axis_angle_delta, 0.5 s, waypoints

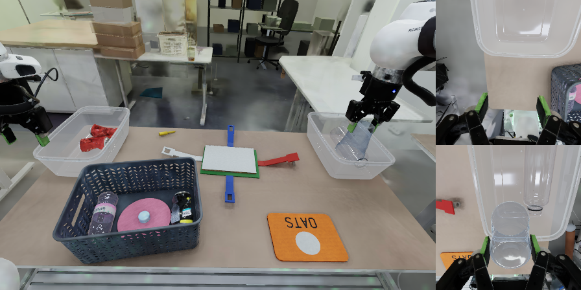R 494 -465 189, 0 0 -100, 2 -100 0, 64. L 359 483 199, -1 0 -100, -2 -100 0, 73. Camera -82 23 555, 79 -4 -61, -1 -100 5

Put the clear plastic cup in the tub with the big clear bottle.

right position: 0.2 0.2 -1.5; rotation: 0.04 -0.01 -1.00 0.5
left position: 0.0 0.0 0.0; gripper: 7.3
